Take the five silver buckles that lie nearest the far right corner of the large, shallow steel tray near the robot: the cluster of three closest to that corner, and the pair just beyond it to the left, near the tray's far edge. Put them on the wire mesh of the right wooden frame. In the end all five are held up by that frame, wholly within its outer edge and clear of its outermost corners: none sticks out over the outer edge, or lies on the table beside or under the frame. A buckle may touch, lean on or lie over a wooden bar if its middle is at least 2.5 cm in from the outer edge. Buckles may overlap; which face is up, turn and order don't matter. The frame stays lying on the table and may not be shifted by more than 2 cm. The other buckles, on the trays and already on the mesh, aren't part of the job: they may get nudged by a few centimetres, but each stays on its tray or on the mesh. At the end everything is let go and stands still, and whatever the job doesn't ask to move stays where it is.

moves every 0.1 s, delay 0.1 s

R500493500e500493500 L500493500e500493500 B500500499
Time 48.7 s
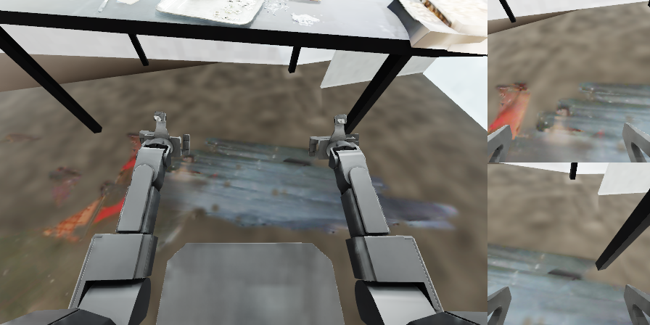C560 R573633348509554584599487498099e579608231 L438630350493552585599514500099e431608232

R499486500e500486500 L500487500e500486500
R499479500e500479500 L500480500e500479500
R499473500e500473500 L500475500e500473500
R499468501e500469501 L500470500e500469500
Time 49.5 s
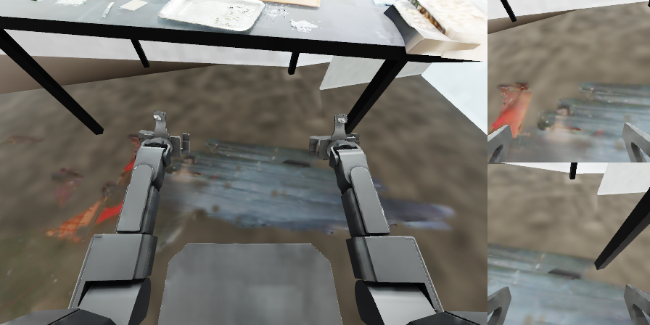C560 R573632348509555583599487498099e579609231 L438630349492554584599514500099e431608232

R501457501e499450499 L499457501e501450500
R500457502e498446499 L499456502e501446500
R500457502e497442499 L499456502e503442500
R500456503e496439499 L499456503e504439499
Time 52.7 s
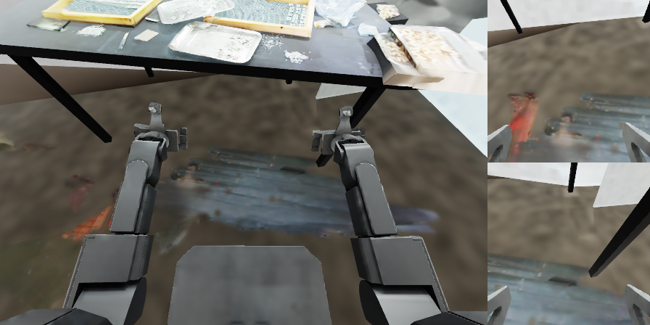C560 R573625347509555583599487498099e581608231 L438622349492553585599514501099e429608232

R501466502e492436498 L499467501e509436498
R501469502e492439498 L498470502e509439498
R500472503e492442498 L499472502e509442498
R501468502e492438498 L498469502e509438498
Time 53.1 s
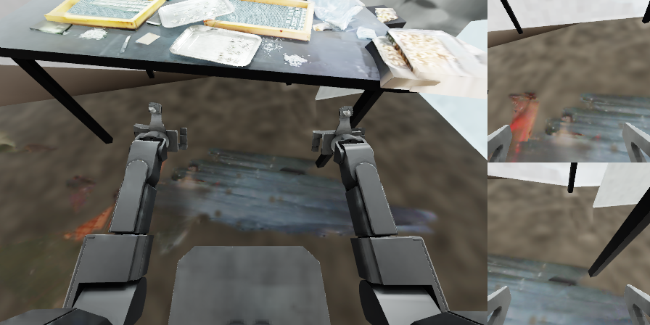C560 R573625347509555583599487498099e581608231 L438622349492553585599514501099e429608232

R501471502e492441498 L499472501e508441498
R500467502e492437498 L499468501e509437498
R501470502e492440498 L499471501e509440498
R500465503e492436498 L499467502e508436498
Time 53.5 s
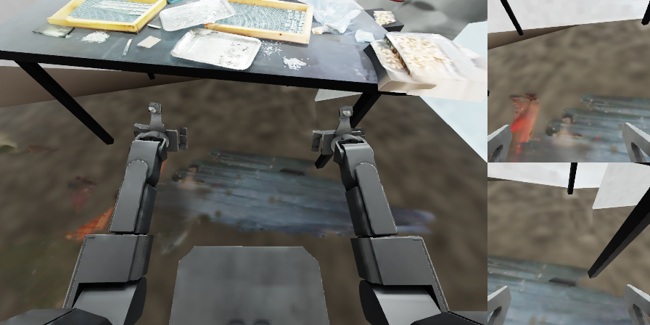C560 R573625347509555583599487498099e581608231 L438622349492553584599514501099e429608232

R501469502e492439498 L498470502e508439498
R500471503e492442498 L499473502e509442498
R501468503e492438498 L499469502e509438498
R501471502e492441498 L499472501e509441498
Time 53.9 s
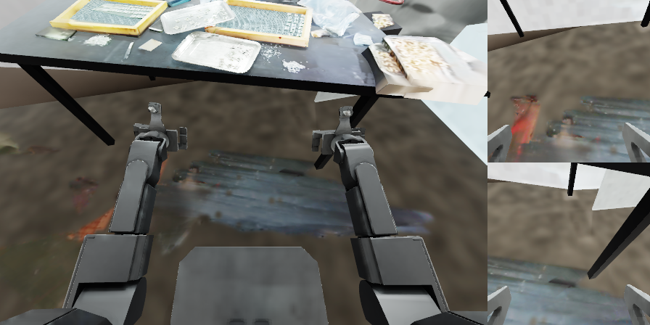C560 R573625347509555583599487498099e582608231 L438622349492552585599514501099e429608232

R501466502e492437498 L499468501e509437498
R501470502e492440498 L499471501e509440498
R501466502e492436498 L499467502e509436498
R501469502e492439498 L499470502e509439498
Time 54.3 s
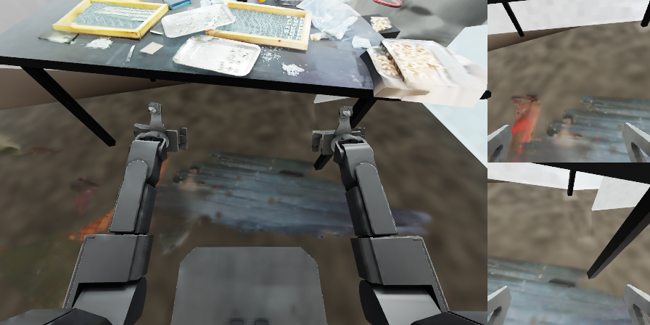C560 R573625347509555583599487498099e581608231 L438622349492553584599514501099e429608232

R500471503e492442498 L499473502e509442498
R501468502e492438498 L499469502e509438498
R501471502e492441498 L499472501e509441498
R501467502e492437498 L499468501e509437498
